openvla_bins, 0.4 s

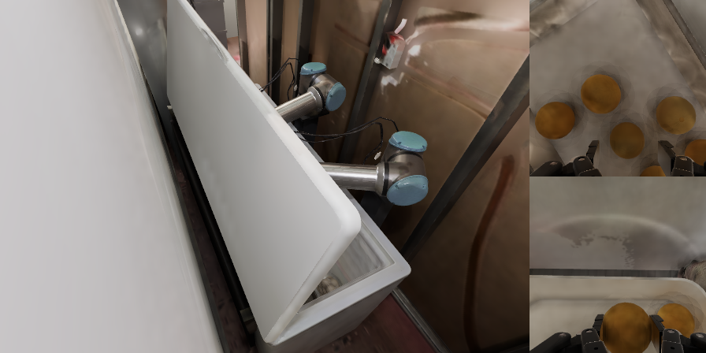R -138 138 1727, -12 21 97, 92 -34 19, 50. L -20 380 1536, -3 60 80, -11 79 -60, 63. Camera 1471, 0 -66 -75

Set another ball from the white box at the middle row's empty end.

130 125 115 128 128 128 28 129 122 120 128 128 128 185
